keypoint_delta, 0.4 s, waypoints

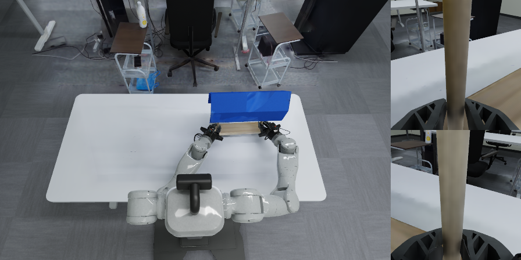R 416 1235 701, -39 34 85, 90 -5 43, 15. L 143 1234 681, 48 35 80, 86 1 -52, 15. Camera 1336, 0 88 47, 100 0 0

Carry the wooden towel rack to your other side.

R544501494521501511494502497 L544501506492498505519498490
